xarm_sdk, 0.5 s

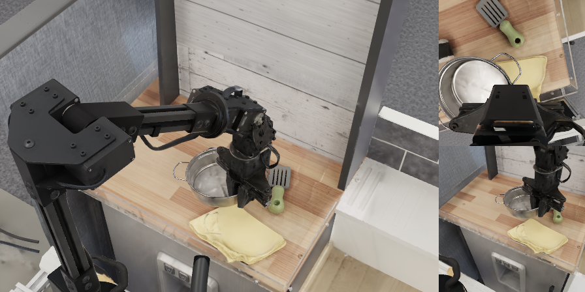R 248 -49 80, -1 1 -100, -31 -95 0, 6. Camera -195 -295 753, 56 36 -75, 54 -84 0
arm.set_servo_cartesian([248.2, -48.9, 80.3, -179.9, 0.8, -18.2])
arm.set_gripper_position(105)

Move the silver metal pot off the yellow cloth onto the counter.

arm.set_servo_cartesian([271.2, 27.7, 81.8, -178.4, 0.1, -13.6])
arm.set_gripper_position(0)
